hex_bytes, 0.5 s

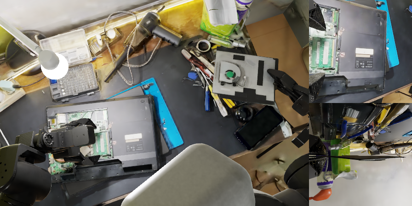R 358 1060 311, -72 12 69, 0 -99 17, 2. L -172 1073 98, 48 87 9, 15 2 -99, 77. Camera 1155, 0 98 20, 100 0 0

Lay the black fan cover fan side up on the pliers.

7AA78180D75375E724FFF7D48118477D6757828267
